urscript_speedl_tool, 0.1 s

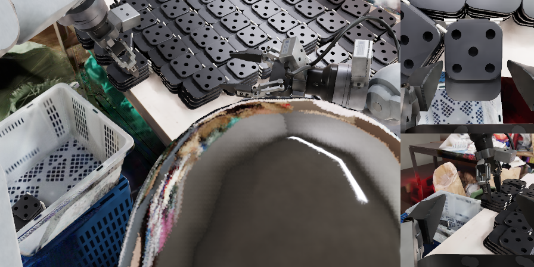R 51 660 612, -96 11 27, 27 0 96, 78. L -161 785 744, 24 95 21, 65 0 -76, 71. Camera 827, 0 81 58, 100 0 0

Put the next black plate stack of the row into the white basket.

speedl(in_tool([0.000, 0.000, 0.000, 0.00, 0.00, 0.00]), a=5) # right
rq_move(53) # right
speedl(in_tool([0.004, 0.003, 0.028, 0.00, 0.00, 0.00]), a=5) # left
rq_move(69) # left
